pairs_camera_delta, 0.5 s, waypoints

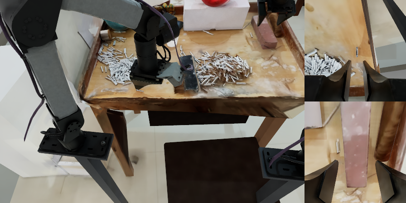R 447 -308 823, 9 18 98, 100 0 -9, 67. L -39 -58 714, 7 62 78, -31 76 -57, 21. Camera 559, -8 -61 -79

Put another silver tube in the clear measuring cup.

R: rotation rx=+0.0 ry=+0.1 rz=+0.1 grip=+1 | L: position x=+4 y=+9 z=+12 rotation rx=-0.3 ry=-0.1 rz=-0.1 grip=+2
